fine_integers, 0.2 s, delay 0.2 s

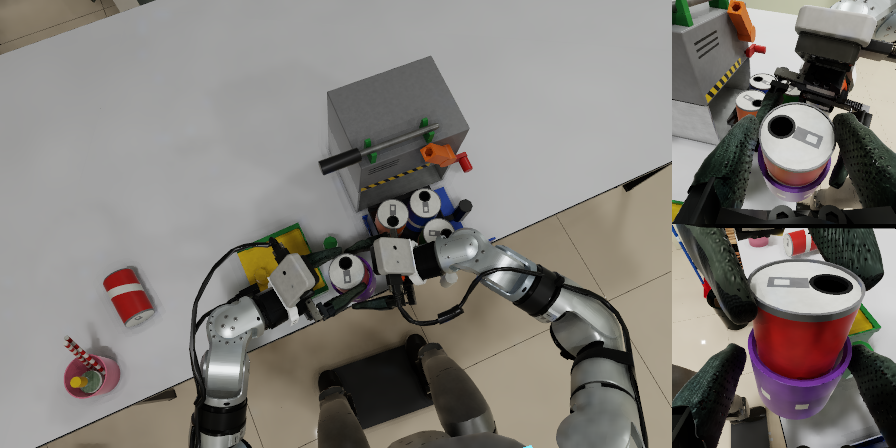R 299 8 128, 16 88 -45, 98 -19 -3, 73. L 303 23 182, 19 -94 -26, -97 -23 10, 52. Camera 175 81 869, 28 -10 -96, -33 -94 0
29945,815,12803,-17266,-13916,-10284,7346,30340,2255,18206,16166,-11873,11351,5170

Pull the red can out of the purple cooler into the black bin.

29887,879,12667,-17269,-13955,-10238,6995,30350,2275,18185,16165,-11874,11345,1071
